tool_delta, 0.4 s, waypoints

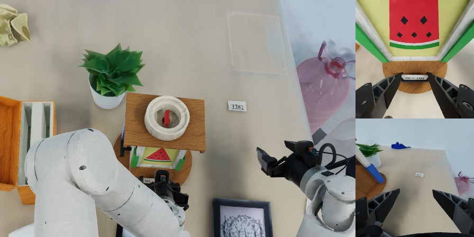R 448 1030 486, -31 59 75, 93 3 35, 80. L 151 1118 412, 2 71 71, 100 0 -2, 55. Camera 1170, 17 87 47, 98 -19 0

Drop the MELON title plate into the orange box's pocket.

L525493461497499504459
